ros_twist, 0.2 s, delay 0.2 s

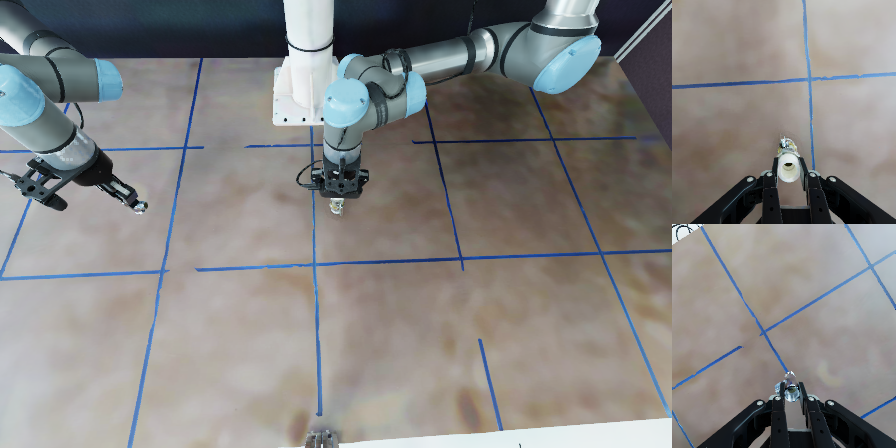R 475 -421 168, 0 0 -100, -53 -85 0, 24. L 442 62 108, 0 0 -100, -9 -100 0, 33. Camera 846 3 805, -41 6 -91, 6 100 4

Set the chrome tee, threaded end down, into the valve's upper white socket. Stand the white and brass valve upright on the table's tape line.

right_twist: {linear: {x: 0.000, y: -0.002, z: -0.001}, angular: {x: 0.00, y: 0.00, z: 0.00}}
right_gripper: {position: 0.000}
left_twist: {linear: {x: -0.002, y: 0.006, z: 0.002}, angular: {x: 0.00, y: 0.00, z: 0.00}}
left_gripper: {position: 0.000}
